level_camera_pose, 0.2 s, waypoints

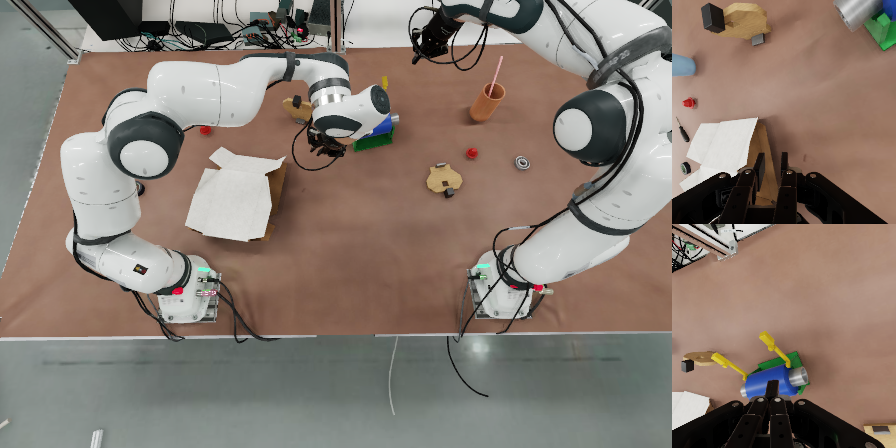R 241 765 784, -36 93 4, 92 37 -14, 1. L -77 880 530, -49 86 15, 81 51 -30, 22. Camera 1051, -1 95 30, 100 1 0
R560691446464593504592537486001 L481720382451586515581551470022

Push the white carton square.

R560691446463593505592537487001 L474720375440579516576562479030
